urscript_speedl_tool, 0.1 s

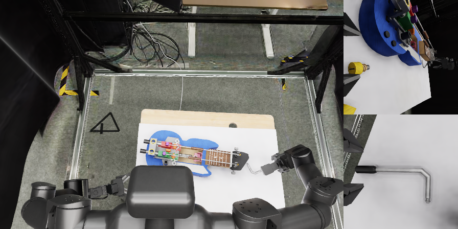R 583 1299 216, 13 99 5, -39 0 92, 54. L -160 1298 121, 88 40 26, 21 16 -96, 65. Camera 1364, 2 93 36, 100 -2 0

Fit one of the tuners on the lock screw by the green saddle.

speedl(in_tool([0.000, 0.000, 0.000, 0.00, 0.00, 0.00]), a=5) # right
rq_move(125) # right
speedl(in_tool([-0.031, 0.037, -0.010, -0.26, 0.17, -0.47]), a=5) # left
rq_move(99) # left
